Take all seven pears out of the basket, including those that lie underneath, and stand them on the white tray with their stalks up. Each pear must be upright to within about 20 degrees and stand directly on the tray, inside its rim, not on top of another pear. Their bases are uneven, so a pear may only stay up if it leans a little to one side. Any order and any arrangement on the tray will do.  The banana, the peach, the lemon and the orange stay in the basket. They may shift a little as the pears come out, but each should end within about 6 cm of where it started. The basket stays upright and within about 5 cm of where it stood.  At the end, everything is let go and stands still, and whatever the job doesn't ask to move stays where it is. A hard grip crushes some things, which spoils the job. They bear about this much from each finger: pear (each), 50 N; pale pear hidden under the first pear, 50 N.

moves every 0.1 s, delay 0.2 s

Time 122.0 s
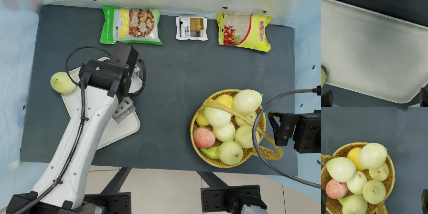C584 R576603256498589546600500505098 L470649265475597499565516426089

L536489483508487489500
L541489477508487489500
L535488483507490490500
L534487483508488489500
L535488482508487489500
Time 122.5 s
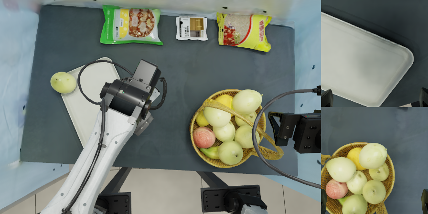C584 R576603256498589546600500505098 L482648258480598503573516434089

L539489477508486488500
L534488483507489489500
L534488483507488488500
L535489482508487488500
L540489477508486488500
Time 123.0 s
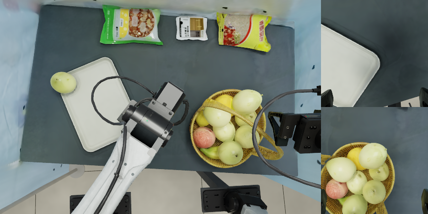C584 R576603256498589546600500505098 L494646250486599508582516445089

L535489482507489489500
L534488485507488488500
L535489484507486488500
L540489480507485487500
L534489483506489488500
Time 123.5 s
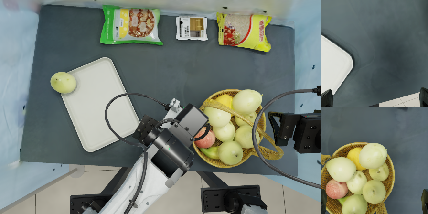C584 R576603256498589546600500505098 L507645241493599513589513456089

L533489486507488488500
L535488486507486488500
L542487484508486487500
L534488489507489489500
L536487494508487489500
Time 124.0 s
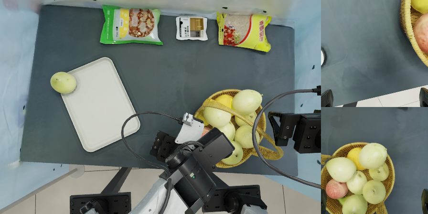C584 R576603256498589546600500505098 L520644231499598518594507467089

L541487498508486488500
L549488496509485488500
L540492498507489490500
L540494499507488490500
L542493501507487490500
